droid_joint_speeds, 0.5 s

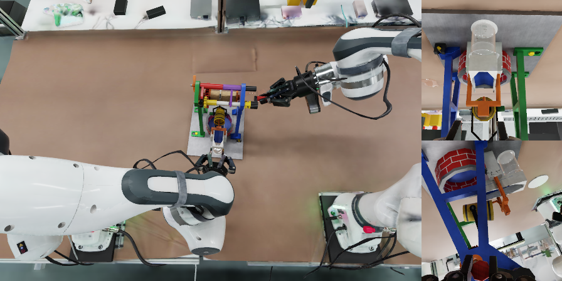R joints 62 -9 -37 -144 80 128 71, 380 -148 259, -8 88 -47, -95 8 31, 18. L joints -64 7 -25 -135 76 116 41, 201 25 197, 84 -8 -53, 9 100 -1, 35. Camera -10 28 930, 33 2 -94, 0 -100 -3

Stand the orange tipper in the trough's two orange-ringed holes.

[-0.01, -0.09, 0.02, 0.00, -0.09, 0.03, 0.11, 1.00, 0.00, 0.00, 0.00, 0.00, 0.00, 0.00, 0.00, 0.59]
